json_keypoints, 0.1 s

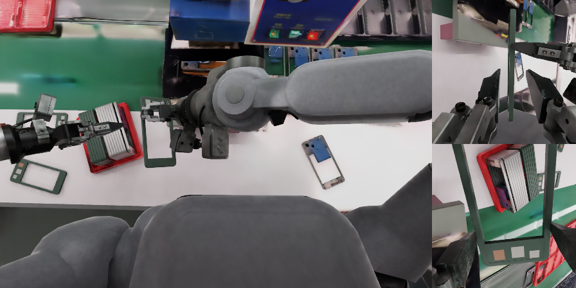R 282 163 261, 12 61 -79, -14 79 59, 76. L 243 239 311, 32 -76 -57, 3 -59 80, 28. Camera 110 24 880, 18 0 -98, 2 -100 0
{"right": {"points": [266.9, 89.9, 355.5, 288.2, 124.5, 232.9, 275.1, 200.7, 289.5]}, "left": {"points": [204.9, 329.4, 379.1, 244.1, 224.6, 329.7, 242.6, 252.8, 291.5]}}

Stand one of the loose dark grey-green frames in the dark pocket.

{"right": {"points": [267.0, 90.0, 355.6, 287.5, 128.7, 235.9, 275.8, 196.6, 286.5]}, "left": {"points": [204.6, 308.7, 365.7, 243.2, 203.6, 316.3, 241.7, 232.0, 277.8]}}
